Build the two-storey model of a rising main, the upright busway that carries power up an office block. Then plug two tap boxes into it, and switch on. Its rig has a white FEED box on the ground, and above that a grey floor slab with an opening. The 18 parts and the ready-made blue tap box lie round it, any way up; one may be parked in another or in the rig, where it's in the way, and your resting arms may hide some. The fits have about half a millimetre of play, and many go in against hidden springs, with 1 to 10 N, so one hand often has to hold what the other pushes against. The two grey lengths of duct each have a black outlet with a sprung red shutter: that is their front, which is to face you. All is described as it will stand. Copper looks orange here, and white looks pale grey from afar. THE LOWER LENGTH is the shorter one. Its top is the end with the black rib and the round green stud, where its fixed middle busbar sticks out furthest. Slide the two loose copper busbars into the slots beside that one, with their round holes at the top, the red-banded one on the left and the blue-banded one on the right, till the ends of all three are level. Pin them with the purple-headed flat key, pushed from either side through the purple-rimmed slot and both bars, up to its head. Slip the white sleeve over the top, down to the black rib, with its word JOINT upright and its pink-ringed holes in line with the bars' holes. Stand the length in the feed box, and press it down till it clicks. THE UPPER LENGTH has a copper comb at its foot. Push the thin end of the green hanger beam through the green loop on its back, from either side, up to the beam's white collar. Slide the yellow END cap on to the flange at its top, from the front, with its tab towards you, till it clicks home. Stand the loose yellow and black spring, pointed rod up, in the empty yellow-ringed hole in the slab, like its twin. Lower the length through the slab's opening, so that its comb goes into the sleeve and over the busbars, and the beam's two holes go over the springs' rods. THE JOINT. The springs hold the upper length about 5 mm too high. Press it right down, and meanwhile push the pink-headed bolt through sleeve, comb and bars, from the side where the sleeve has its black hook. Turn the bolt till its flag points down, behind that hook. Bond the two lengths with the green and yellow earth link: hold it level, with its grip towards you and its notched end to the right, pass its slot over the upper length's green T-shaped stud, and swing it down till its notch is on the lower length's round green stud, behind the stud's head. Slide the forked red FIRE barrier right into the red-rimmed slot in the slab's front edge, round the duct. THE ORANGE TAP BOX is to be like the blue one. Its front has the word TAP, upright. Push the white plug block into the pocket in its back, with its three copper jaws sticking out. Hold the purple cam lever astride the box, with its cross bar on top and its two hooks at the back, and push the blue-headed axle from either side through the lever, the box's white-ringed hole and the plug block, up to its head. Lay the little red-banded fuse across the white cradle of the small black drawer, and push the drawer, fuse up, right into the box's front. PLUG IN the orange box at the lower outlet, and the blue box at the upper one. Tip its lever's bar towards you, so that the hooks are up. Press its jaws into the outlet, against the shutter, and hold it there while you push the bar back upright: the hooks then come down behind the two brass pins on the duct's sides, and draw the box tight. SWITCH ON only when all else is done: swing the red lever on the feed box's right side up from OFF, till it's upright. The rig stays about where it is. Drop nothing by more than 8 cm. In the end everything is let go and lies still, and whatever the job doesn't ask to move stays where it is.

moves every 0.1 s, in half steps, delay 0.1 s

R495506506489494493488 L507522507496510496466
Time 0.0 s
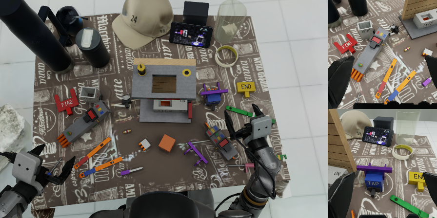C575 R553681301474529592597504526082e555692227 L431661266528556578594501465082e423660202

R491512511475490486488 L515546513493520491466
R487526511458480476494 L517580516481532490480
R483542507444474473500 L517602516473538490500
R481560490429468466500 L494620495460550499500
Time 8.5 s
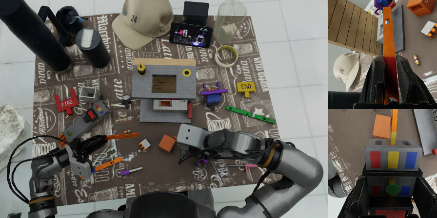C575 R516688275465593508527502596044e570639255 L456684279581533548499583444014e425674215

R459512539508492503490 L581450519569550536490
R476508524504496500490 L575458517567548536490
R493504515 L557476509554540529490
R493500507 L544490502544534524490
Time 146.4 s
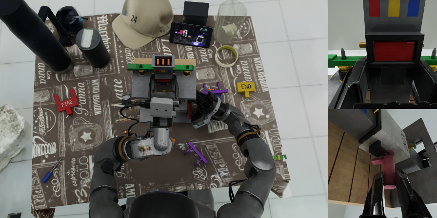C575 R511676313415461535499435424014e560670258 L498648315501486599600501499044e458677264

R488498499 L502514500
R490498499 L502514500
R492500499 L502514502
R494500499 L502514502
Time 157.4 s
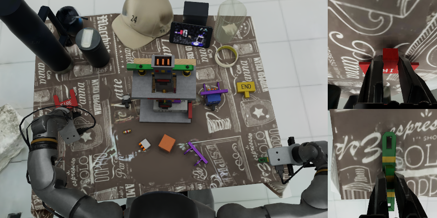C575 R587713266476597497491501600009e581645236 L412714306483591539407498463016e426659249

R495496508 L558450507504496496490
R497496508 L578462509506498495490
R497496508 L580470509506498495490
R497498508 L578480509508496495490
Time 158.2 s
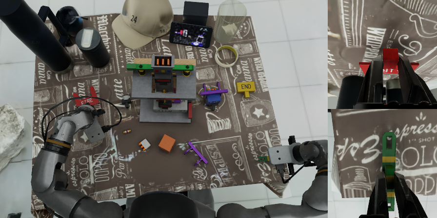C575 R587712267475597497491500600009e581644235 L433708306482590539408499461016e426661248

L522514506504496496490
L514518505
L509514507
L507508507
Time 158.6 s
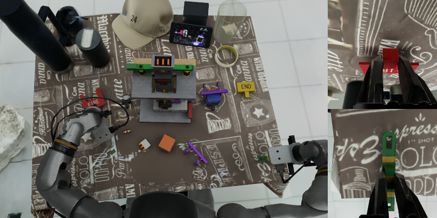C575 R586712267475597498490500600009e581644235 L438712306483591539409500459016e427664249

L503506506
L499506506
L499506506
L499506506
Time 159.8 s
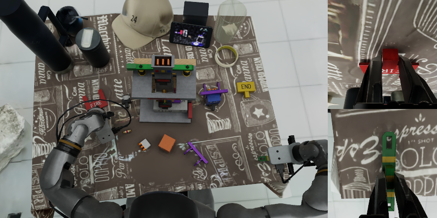C575 R586712267475597498490500600009e581644235 L439717307483590540409501459017e428667249

L500494504
L500494504
L502494504
L500494504
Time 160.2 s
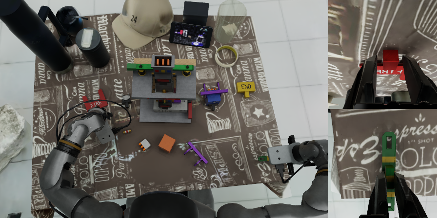C575 R586712267475597498490500600009e581644235 L439717306483590540409501459028e428667249

L500496504
hold
hold
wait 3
R479500508503482506493 L503486492500500498532
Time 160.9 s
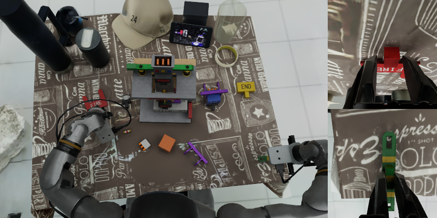C575 R586712267475597498490500600009e581644235 L439717307483590540409501459028e428666249

R457500514505462512493 L507470487500500498532
R424496521509436513493 L526454482503506486518
R404494522511420509493 L542450484506514476500
R385492524522410502493 L565436486511524463500
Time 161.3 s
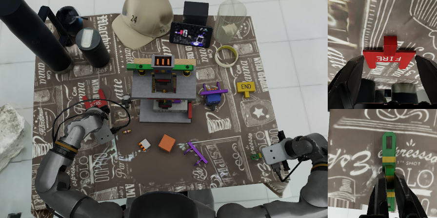C575 R580711270470595496473495596009e580645237 L439712306484589542409503459059e427664247

R375492525532408499493 L587428490514532453500
R373490531547418494493 L603418491519540443500
R374486541558428497493 L611412492521544440500
R371478551570446502493 L610410487523548440500
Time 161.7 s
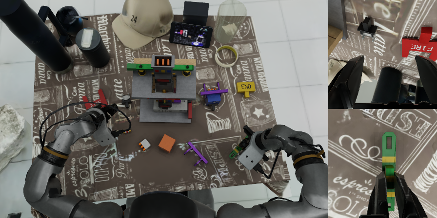C575 R556708276471596501426477563009e579642239 L453697305519584552408533479059e423659243

R367470557577458511493 L608410485523550440500
R366456559579474519493 L588420480521546448500
R368446559578486525493 L572428478520542452500
R371430557577500535493 L542456484511526469500e504518502
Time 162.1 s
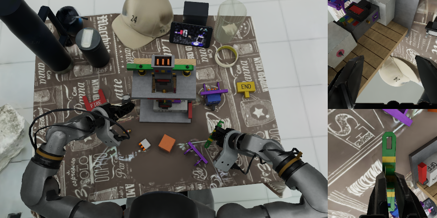C575 R534703285462586534418451530009e579643239 L470682302559562551423563511059e423658242

R375418555577510541493e496572524 L517484491505512486500e504516502
R389402553572522548493e487596529 L504496496
R401384552570530554493
R429378550561538558493 L502502496
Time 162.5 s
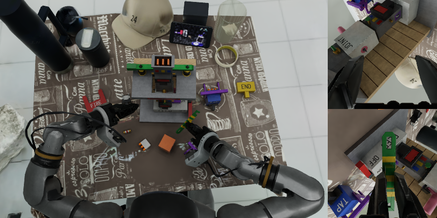C575 R515695292449560562432428514009e579653242 L473678302568555549430569520059e423660242

R449386538549542560493 L502502496
R476402526535546563493 L502502496
R490408521528548567493
R513430517521546560493
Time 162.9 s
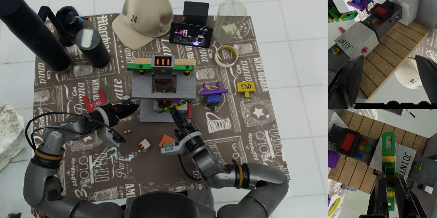C575 R503677300454521587464407503009e568673248 L473678301568555549430569520059e423660242

R523444510515540554493
R524464504511526535493
R516468501510514523493
R506478499507506511493
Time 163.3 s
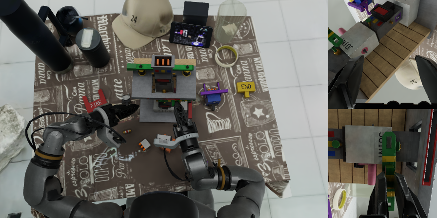C575 R506670303475503597495400502009e556683248 L474678301568554549431569520059e423660242

R499480494507500509493
R497482494505500506493
R497484494505498506493
R495484494505498506493
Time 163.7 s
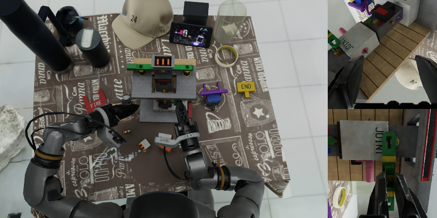C575 R507669303477502597497400501009e556683248 L474678301568554549431570520059e423660242

R495486494506498505493
R498492496
R498496498
hold
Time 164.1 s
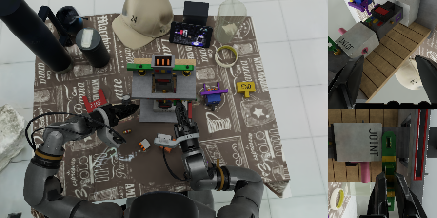C575 R507667303476499597499400499009e555684248 L474678301568554549431570520059e423660242

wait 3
R500500504
R501500510500502498493
R501502512
R501504510
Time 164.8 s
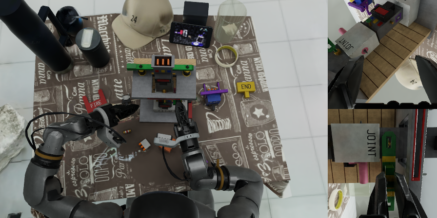C575 R507666303476498597499400498009e555684248 L474678301568554549431570520059e423660242

R499504506
R500502504
R500502504
hold
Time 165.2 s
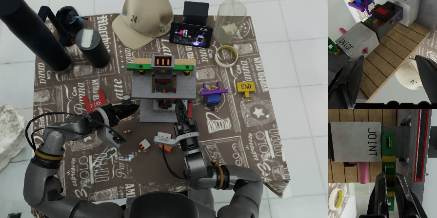C575 R507667304477499597499400498009e555683248 L474678301568554549431570520059e423660242

hold
hold
hold
hold
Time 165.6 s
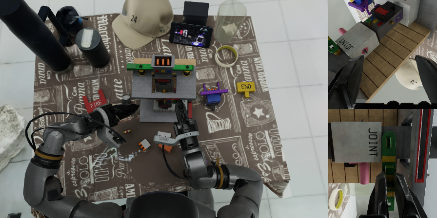C575 R507667304477499597499400499009e555683249 L474678301568554549431570520059e423660242

R502500502
R502500504
R502500504
R502500504
R502500502500502500493
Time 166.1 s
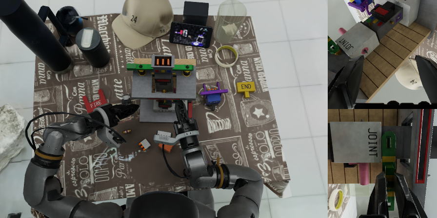C575 R507667304477499597499400499009e555683249 L474678301568554549431570520059e423660242

R502500502
R502498502
R502496502
R502496502
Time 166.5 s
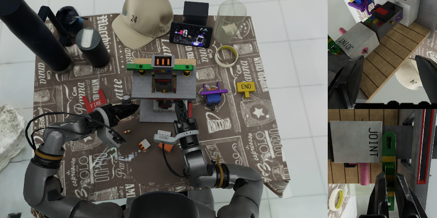C575 R507667305477499597499400499009e555683249 L474678301568554549431570520059e423660242

R504498502
R504500502
R502502502
R502504504
R500504504
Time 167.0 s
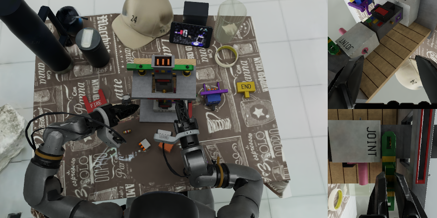C575 R507667305477499597499400499009e555683249 L474678301568554549431570520059e423660242

R500502504
R502502504
R501502506
R501502510
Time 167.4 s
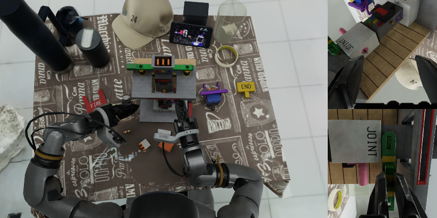C575 R507667306477499597499400498009e555683249 L474678301568554549431570520059e423660242

R499500508
R499500506
hold
hold
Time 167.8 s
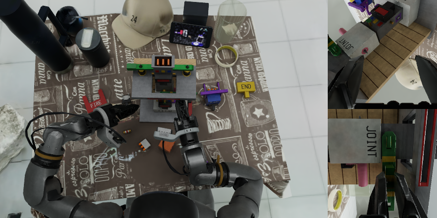C575 R507667307478499597499400499009e555683250 L474678301568554549431570520059e423660242

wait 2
R498508500500498524493
R496516498502496548493
R496520498500498564493
R494520499500498566493
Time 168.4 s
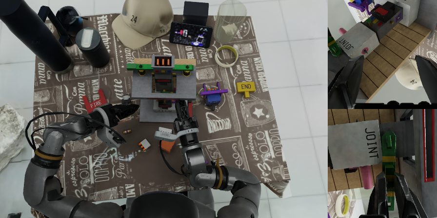C575 R507669307478494597516401498009e553686245 L474678301568554549431570520059e423660242

R490520501502496566493
R490520501502496566493
R486518501502496568493
R482516498500496568493
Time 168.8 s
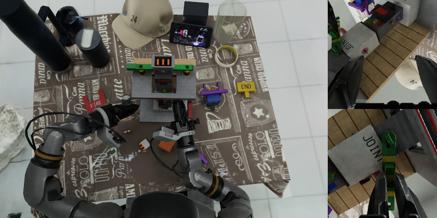C575 R507672307482486597550413497009e548692236 L474678301568554549431570520059e423660242

R480514498500496568493
R480514498502496568493
R484508499502496546493e479504490 Le500500502
R490504497500496522493e498500504 Le500498502
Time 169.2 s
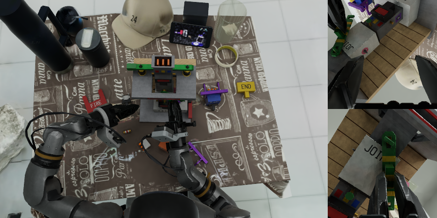C575 R504675307489478597582443496009e541695230 L474678301568554549431570520059e423660242

R488504497500498528493
R488504497500498524493e492500503 Le500500502
R490502495498498518493e499498506 Le500500502
R488504497500496528493
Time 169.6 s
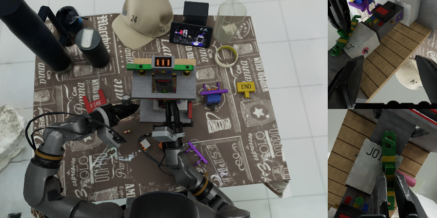C575 R503676307492476597589454496009e539695230 L474678301569554549431570520059e423660242

R488502495500498526493e494500505 Le500498502
R486504497499498534493
R488502495500498522493e494500505 Le500500502
R490500495499498516493e501498510 Le500500502
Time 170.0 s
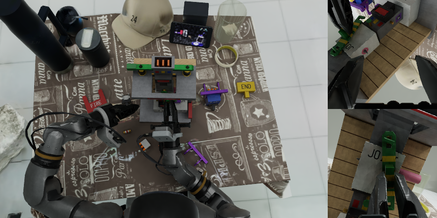C575 R502676307495475597595468497009e538695232 L474678301568554549431570520059e423660242

R488502495500498522493
R488500495500498520493
R490500495501498516493
R494498495499498506493
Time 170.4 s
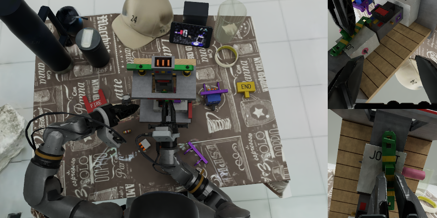C575 R501677307497474596597477496009e537695233 L474678301568554549431570520059e423660242

R494498495
R494498495
R494498495
R494498495
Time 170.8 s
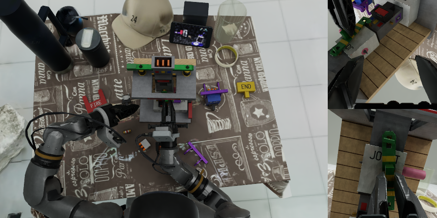C575 R501677307498474597597478496009e537695233 L474678301568554549431570520059e423660242

R494498495
R496498496
R496500498
R496502498
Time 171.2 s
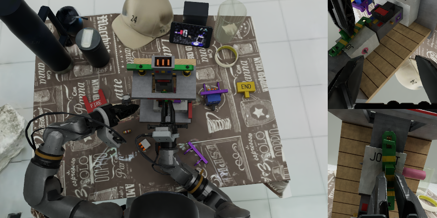C575 R500677307498474597598479496009e537695233 L474678301568554549431570520059e423660242

R496502500
hold
Re506498505 Le500500502
R496502500499498506493
R496502502499498512493
R496502502497498510493e497498506 Le500500502
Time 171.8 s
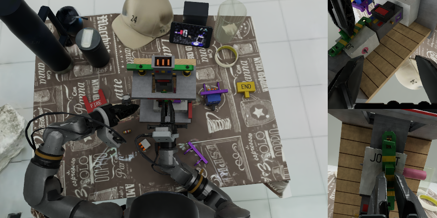C575 R500676307498474597598481497009e537695233 L474678301568554549431570520059e423660242

R496502502497500512493
R496502502499500508493e501498510 Le500500502
R496502502499500512493
R496502502499498508493e503498510 Le500498502
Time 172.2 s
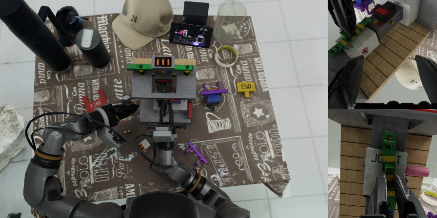C575 R499677307500475597599489497009e536694234 L474678301568554549431570520059e423660242

R496504502497500512493
R496502502499500506493e503498510 Le500498502
R496502502497500510493
R496500500499498506493e503496510 Le500500502
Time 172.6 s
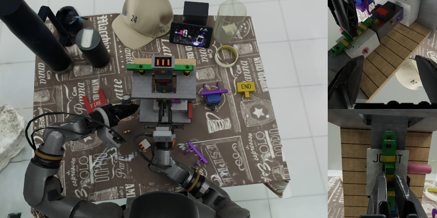C575 R499677307502475597600495497009e536694235 L474678301569554549431570520059e423660242

R496502502499498512493
R496500502499498508493e503496512 Le500498502
R496502502497500512493
R496500502499500506493
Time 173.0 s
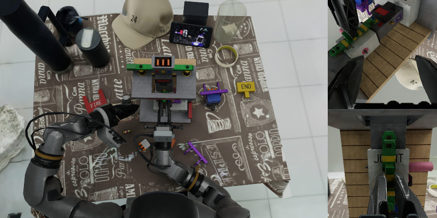C575 R498677307503476597600501497009e536694237 L474678301568554549431570519059e423660242

hold
hold
hold
hold
